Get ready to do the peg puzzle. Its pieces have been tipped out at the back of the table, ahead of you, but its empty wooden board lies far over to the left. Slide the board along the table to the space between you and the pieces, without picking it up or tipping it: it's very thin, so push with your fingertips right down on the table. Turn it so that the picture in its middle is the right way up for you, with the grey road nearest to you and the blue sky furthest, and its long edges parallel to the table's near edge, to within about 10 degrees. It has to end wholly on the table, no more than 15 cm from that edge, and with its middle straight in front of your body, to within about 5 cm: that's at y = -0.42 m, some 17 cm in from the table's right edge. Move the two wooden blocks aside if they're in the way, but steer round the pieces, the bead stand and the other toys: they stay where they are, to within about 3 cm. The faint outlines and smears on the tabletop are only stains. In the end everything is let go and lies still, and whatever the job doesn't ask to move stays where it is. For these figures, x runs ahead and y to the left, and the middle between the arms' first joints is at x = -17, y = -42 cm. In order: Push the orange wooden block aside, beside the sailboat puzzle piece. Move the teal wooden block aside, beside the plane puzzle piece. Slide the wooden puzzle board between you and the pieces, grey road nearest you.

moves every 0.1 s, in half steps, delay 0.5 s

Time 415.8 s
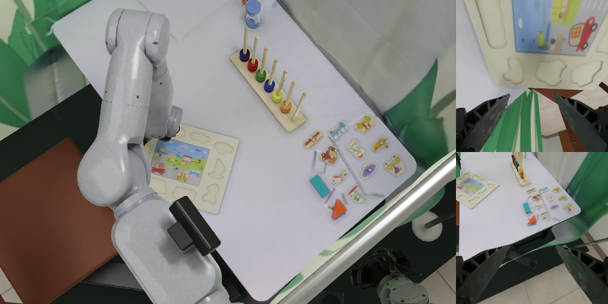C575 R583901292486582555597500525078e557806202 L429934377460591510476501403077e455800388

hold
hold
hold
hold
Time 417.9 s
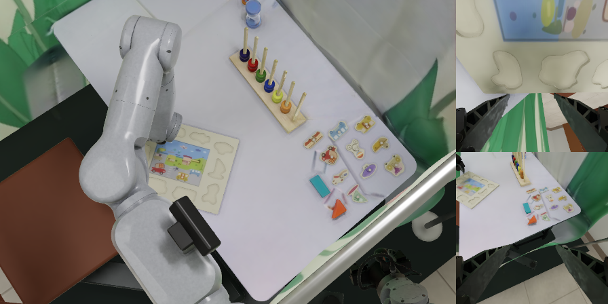C575 R583901292486582555597500525078e557806202 L426943378456589512473500404077e458810390

L518502494
L519502496
L521502494
L528502494
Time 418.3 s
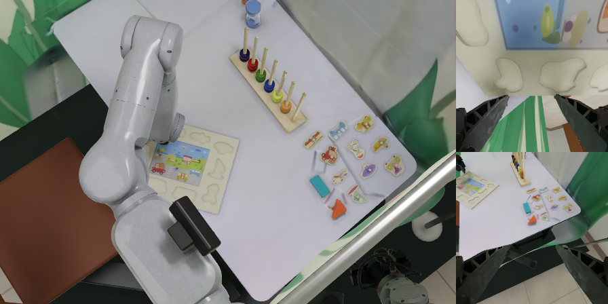C575 R583901292486582555597500525078e557806202 L427943377456589513473500404077e459810389

L531500495500504500500
L536500495
L539502496499506498500
L540502497499508498500
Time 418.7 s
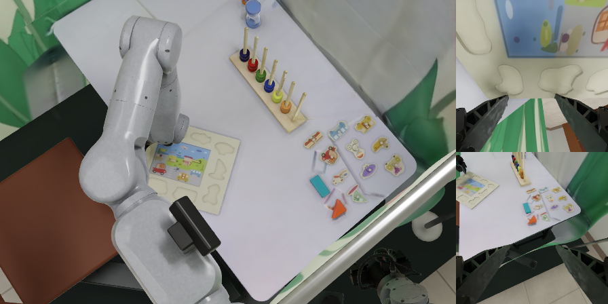C575 R583901292486582555597500525078e557806202 L430943376456589512473500404077e459810389

L540500497500510500500
L542500496500510500500
L544502495500510497500
L544502495500510497500
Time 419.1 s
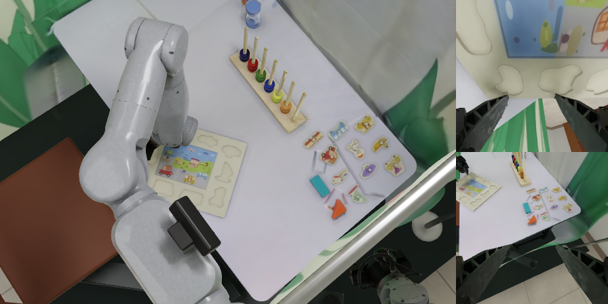C575 R583901292486582555597500525078e557806202 L436943375456589513471500404077e462811388

L541502495499510498500
L542502496499510498500
L541500495499510498500e540496480
L544500492499510498500e543494478
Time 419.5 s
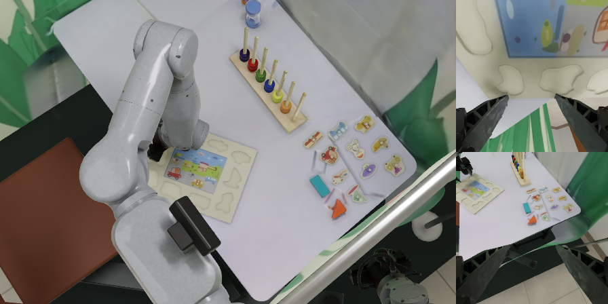C575 R583901292486582555597500525078e557806202 L444943375457589516464500407077e467811387

L544500495500510497500
L542500493500510497500
L540500490499510498500
L542502489498510497500e536494475
